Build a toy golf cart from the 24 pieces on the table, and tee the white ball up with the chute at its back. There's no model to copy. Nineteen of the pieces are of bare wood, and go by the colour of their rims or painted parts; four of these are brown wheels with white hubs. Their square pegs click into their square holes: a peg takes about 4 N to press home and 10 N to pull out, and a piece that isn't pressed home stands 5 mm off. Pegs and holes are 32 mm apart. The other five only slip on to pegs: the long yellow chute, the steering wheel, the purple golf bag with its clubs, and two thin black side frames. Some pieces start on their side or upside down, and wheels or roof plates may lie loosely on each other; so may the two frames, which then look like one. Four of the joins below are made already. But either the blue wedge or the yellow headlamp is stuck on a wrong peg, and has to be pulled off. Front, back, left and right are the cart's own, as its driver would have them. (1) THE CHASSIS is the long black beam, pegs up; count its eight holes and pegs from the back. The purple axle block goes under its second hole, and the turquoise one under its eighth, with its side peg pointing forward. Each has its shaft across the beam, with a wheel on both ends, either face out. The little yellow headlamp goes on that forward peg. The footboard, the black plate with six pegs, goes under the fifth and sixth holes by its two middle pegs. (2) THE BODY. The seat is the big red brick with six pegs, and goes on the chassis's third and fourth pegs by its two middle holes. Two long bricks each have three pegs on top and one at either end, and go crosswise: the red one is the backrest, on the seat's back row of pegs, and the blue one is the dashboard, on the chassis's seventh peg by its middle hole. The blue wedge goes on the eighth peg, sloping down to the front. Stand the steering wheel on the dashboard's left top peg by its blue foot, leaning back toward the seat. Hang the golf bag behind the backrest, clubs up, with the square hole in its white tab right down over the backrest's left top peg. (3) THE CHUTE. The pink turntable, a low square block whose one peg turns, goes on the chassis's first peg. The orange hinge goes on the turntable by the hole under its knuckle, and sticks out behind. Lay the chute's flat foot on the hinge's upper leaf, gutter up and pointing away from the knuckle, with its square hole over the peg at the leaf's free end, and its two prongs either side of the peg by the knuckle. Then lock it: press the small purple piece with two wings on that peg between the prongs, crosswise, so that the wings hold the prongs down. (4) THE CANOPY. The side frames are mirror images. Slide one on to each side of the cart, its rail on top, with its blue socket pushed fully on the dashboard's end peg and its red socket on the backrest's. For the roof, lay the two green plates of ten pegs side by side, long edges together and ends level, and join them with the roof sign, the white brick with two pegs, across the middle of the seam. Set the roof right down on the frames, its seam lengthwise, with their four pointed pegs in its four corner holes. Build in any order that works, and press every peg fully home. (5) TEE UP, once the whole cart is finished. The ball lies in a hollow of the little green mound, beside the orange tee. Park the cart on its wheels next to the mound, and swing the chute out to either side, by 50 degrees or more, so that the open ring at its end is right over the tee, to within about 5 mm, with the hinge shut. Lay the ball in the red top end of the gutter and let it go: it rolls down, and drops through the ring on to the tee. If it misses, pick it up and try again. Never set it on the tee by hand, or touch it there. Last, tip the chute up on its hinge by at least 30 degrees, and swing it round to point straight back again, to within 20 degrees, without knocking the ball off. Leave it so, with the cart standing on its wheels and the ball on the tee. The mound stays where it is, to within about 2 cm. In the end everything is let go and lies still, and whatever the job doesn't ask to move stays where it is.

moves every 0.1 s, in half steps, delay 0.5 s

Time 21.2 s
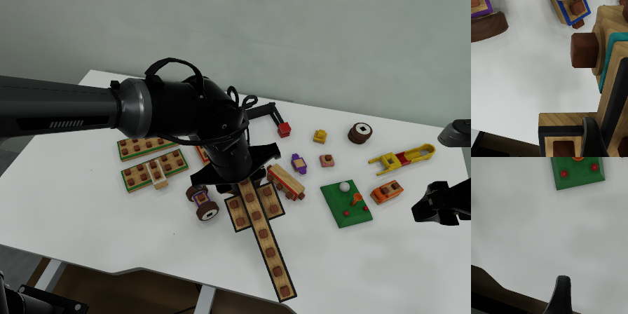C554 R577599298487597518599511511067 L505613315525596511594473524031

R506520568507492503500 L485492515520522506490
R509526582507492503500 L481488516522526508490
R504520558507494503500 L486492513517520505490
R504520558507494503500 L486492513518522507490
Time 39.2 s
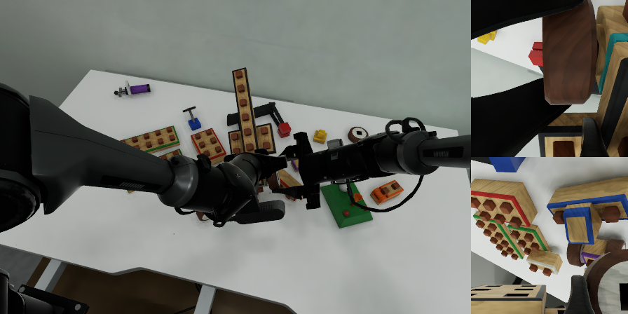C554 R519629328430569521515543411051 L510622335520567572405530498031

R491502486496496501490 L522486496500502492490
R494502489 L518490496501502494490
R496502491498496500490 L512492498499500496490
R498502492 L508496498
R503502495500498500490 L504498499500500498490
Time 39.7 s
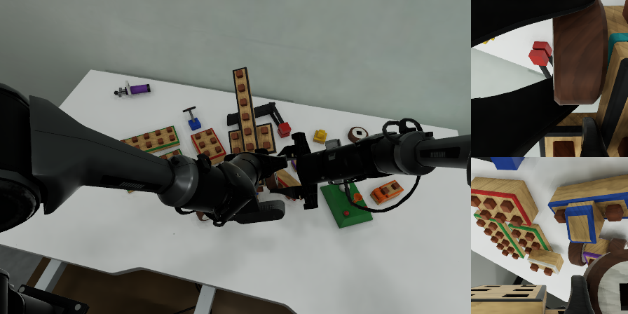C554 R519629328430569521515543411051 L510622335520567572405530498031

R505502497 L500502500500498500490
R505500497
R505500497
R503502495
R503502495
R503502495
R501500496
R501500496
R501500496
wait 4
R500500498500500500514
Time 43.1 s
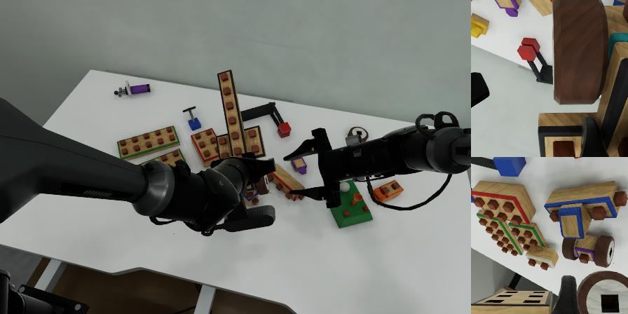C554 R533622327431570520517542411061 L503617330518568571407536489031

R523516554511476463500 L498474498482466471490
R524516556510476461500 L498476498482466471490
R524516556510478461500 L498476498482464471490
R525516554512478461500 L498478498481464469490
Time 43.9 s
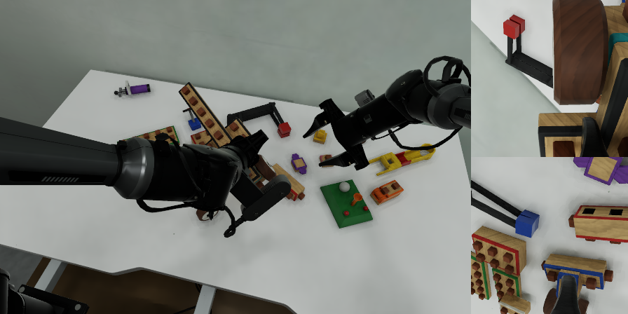C554 R544624345459589517555540427061 L501611328512577562432552449031

R524522556512478461500 L502482500481464467490
R526526558512478461500 L504484499481464467490
R526528558512476461500 L504486499481464467490
R526536558514476460500 L504488499481464467490
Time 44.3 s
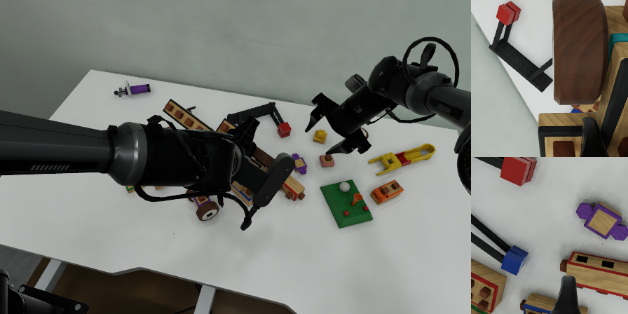C554 R548627353474595519571532438061 L500609328511581557450554433031

R526540558515476462500 L504490499483464467490
R521554551514480467500 L506492499483466469490
R516560548513482473500 L508494500488472470490
R511558543512486479500 L510494500490478473490
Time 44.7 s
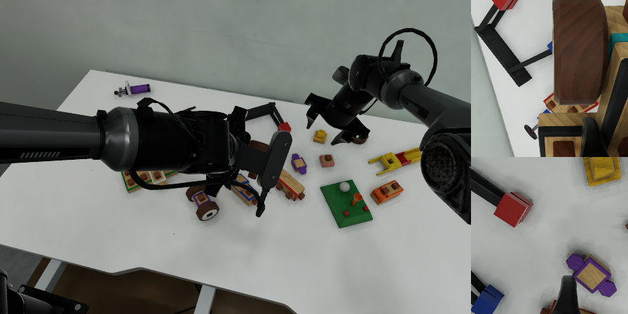C554 R552633362492597523585519450061 L499608327512585550474552419031

R504536532510492488500 L513492502494486479490
R500510522509496494500 L510502500491482477490
R497492517510498498500 L510510498488474472490
R495486517508498500500 L510520498488476472490
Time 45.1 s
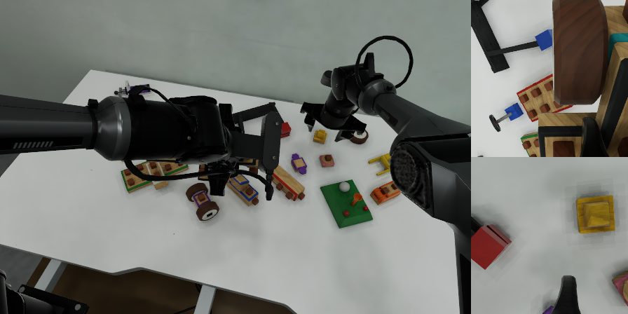C554 R557644369509596527593502463061 L498609327514589544500545411031

R495488513506500501500 L510524498491482477490
R494488511506500501500 L510524500494490483490
R494490509 L510522500495492487490
R496492509 L510522500498494488490
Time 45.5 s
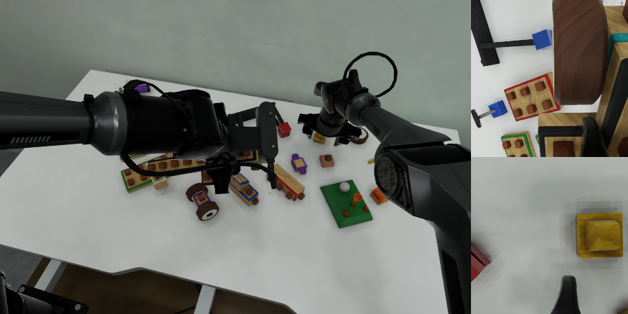C554 R558649371512595529594498466061 L498610327516589542513540409031

R499492506 L510520500498494490490
R501494504 L510520500498496490490
R501496504 L509518502498498490490
R500496502 L509514502500500492490
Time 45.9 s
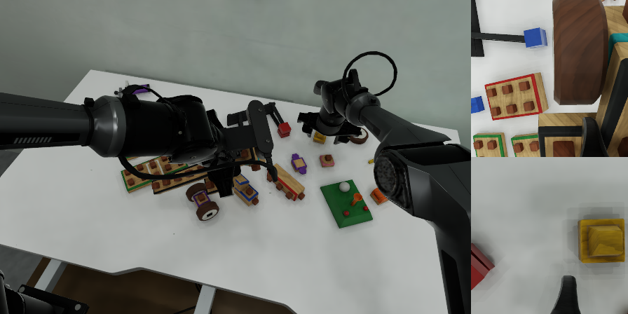C554 R557648372512595530594499466061 L498613327520590540524535409031

L509508502501500494490
L509502502
L509500502
L509500502
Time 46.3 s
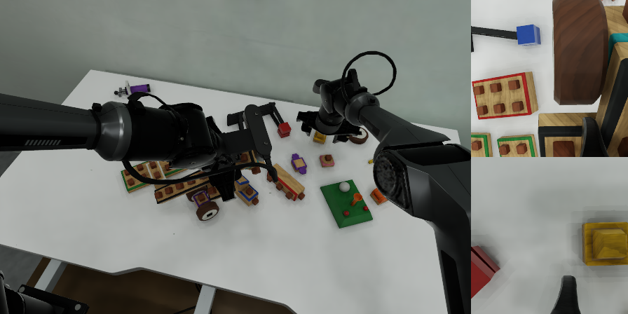C554 R557648372512594531594499466061 L498617326521590539530532410031

L509500502
L509500502
L504502501
hold
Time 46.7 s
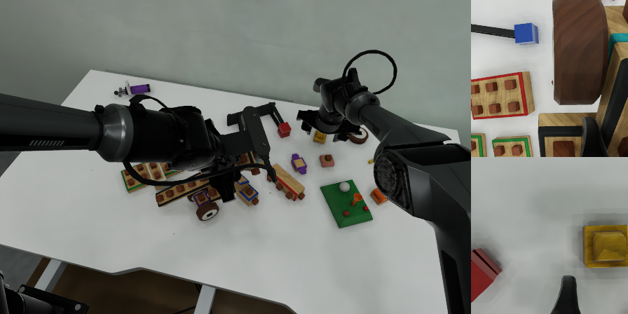C554 R557647372512594532594500466061 L498617326521590538531531410031

hold
hold
hold
R503516505500500500485
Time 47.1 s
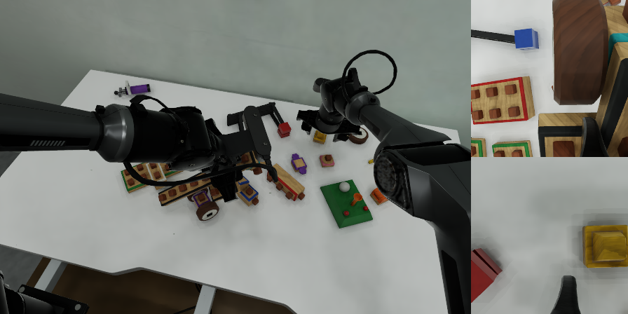C554 R557647372512594532594500466061 L499617327523589539530531410031

R506526509500500500485
R507532513500500500493
R506536511
R506534507
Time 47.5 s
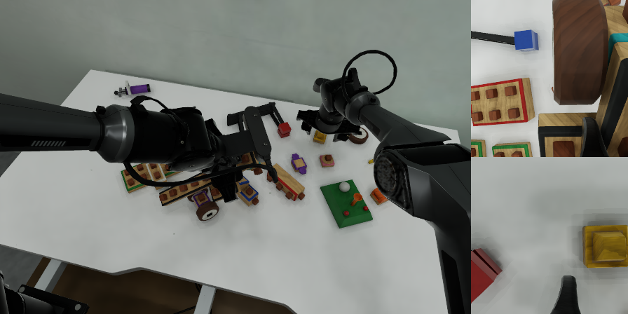C554 R557647373512594532594500466061 L499617327523589539530531410031

R507530505
R507526505
R507526505
R509526504
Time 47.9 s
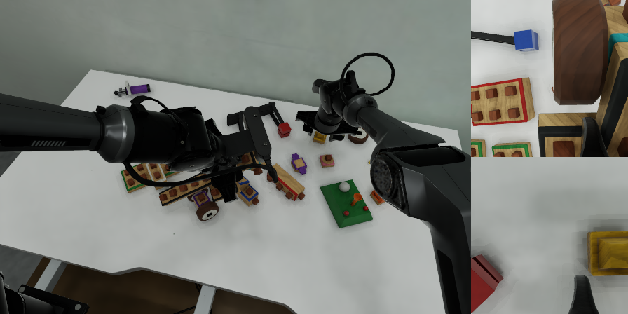C554 R557650374512594533594500466047 L499618327523589539530531410031

R509522504
R509516502
R508512500
R508510498
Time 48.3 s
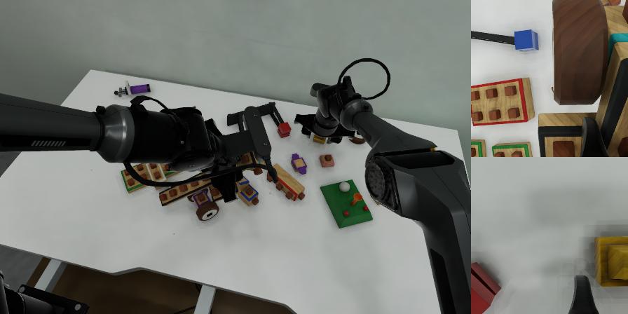C554 R557653375512594533594500466047 L499618327523589539530531410031

R508510498
R510510498
R507508496
R505506495
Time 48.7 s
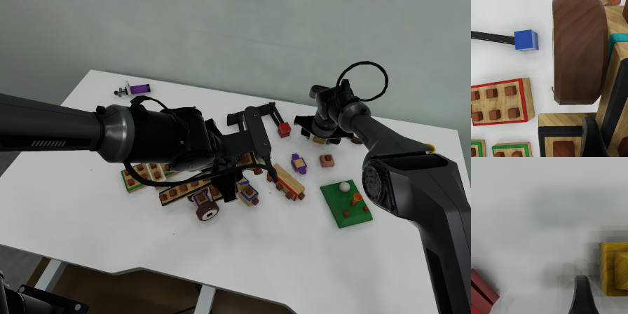C554 R557655376512594533594500466047 L499618327523589539530531410031

R499504496
R497502496
R497502496
hold
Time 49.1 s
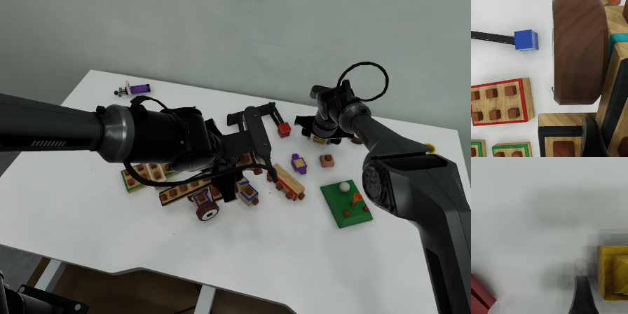C554 R558656376512594533594500467047 L499618327523589539530531410031

R500502498498500500460
R500502498498500500460
R500500500500500500468
R500500500500500500471
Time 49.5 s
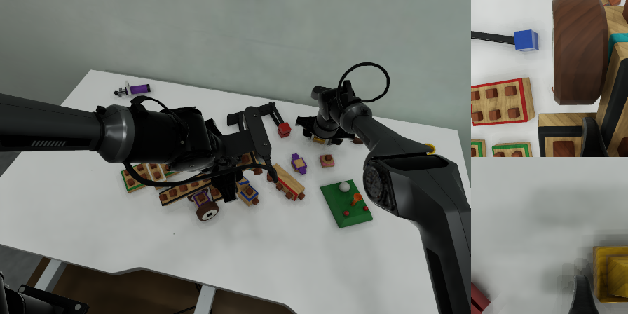C554 R558656376512594532594500466047 L499618327523589539530531410031

R500500500500500500471
R500500500500500500471
hold
hold
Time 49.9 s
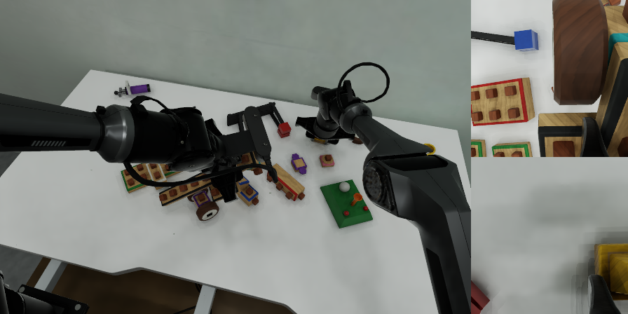C554 R558656375512594532594499466031 L499618327523589539530531410031

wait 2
R500470500 L500500498
R498442498 L499502494498500500490
R492418491501496506490 L499502496
R487402484506492509490
R482404481507490513490
R476414474509486516490
R471420467513482522490
R471432467513482522490
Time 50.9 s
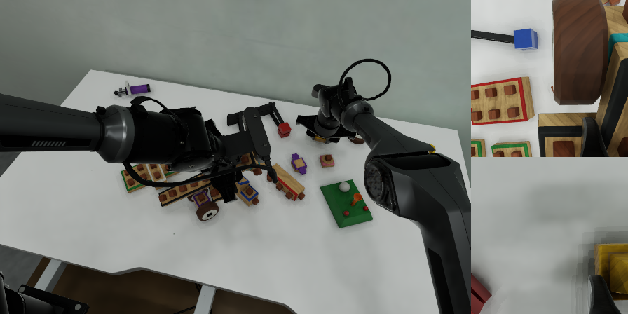C554 R558649374511595531595500467031 L499618326523589539530531410031

R466436464515478523490
R463438459515476525490
R471450469515482522490
R469450470515482522490
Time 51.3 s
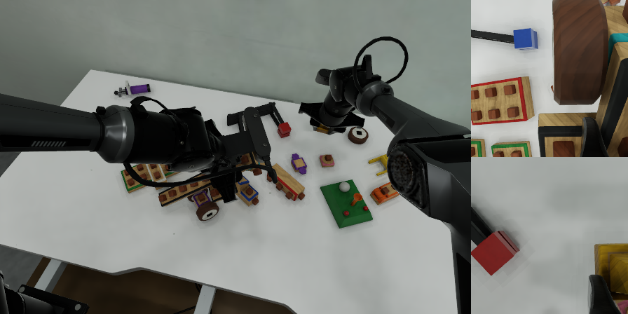C554 R553636368498594533596510475031 L499618326523589539530531410031

R468450462515480525490
R462448453516476527490
R459448451518476529490
R459450451518474529490
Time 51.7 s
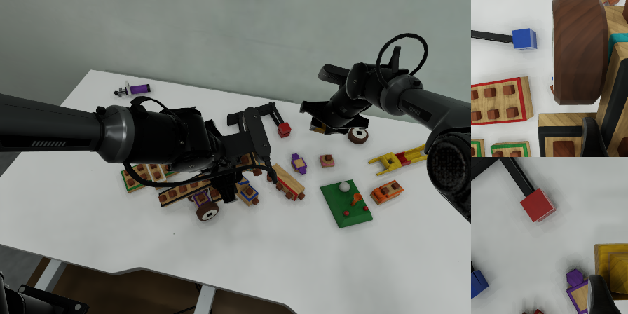C554 R548628362483592536596524486031 L499618326523589538530531410031

R459452449519474531490
R458454443517472531490
R454454436515470534490
R449456433515470534490
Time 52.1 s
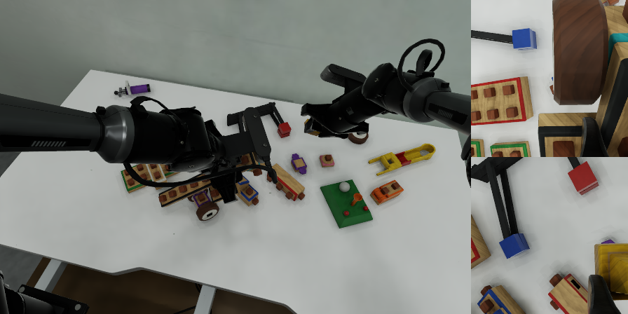C554 R542622353464585538592539500031 L499618326523589538530531410031

R449456433515470534490
R466468454511480524490
R469472459511480522490
R471474459510482520490
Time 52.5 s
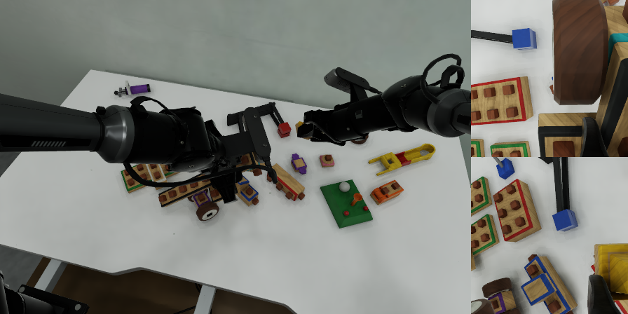C554 R534614343442572537581556519031 L499618326523589538530531410031

R470474455509482523490
R479478468508486517490
R479486478507490513490
R480492482504492509490
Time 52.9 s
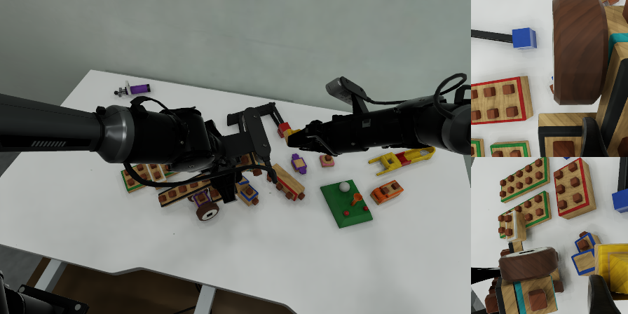C554 R528610335428561533569565532031 L499618326523589538530531410031

R478496482504494507490
R476496482502494508490
R476498482502494508490
R476498480502492508490
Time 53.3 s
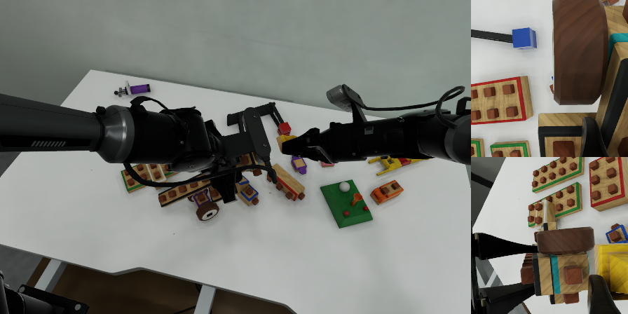C554 R525608331421554530562569539031 L499618326523589538530531410031

R476502480502492508490
R476502480501492506490
R480504484499494504490
R487502486499496504490
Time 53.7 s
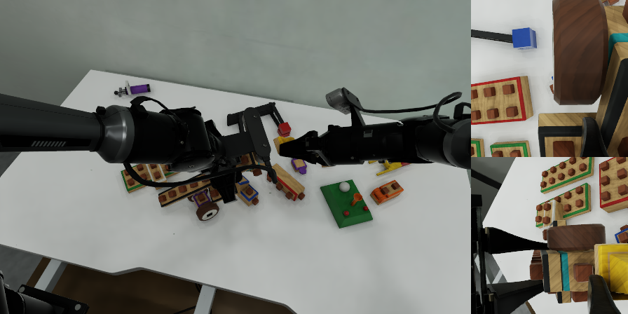C554 R523608330419551530559570541031 L499618326523589538530531410031

R490502490
R492502489
R492502491
R492502489
